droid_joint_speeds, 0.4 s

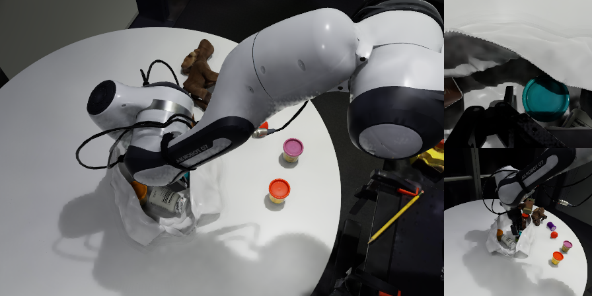R joints 5 59 2 -75 -11 115 -21, 641 42 61, -31 -18 -93, -56 83 3, 71. Camera 391 425 972, 18 -46 -87, -93 -37 0

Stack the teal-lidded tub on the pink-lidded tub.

[-0.01, 0.00, 0.00, 0.00, 0.01, -0.01, 0.00, 0.16]
